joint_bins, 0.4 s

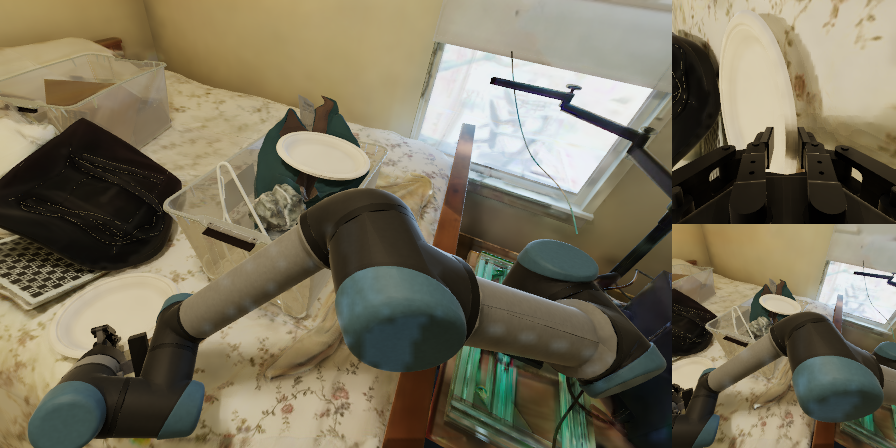R joints -146 -25 65 -153 -135 154, 724 434 61, 62 -44 -65, -48 45 -75, 22. Camera 217 562 715, 29 -70 -65, -90 -44 8

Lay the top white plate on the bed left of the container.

128 127 128 129 129 129 60
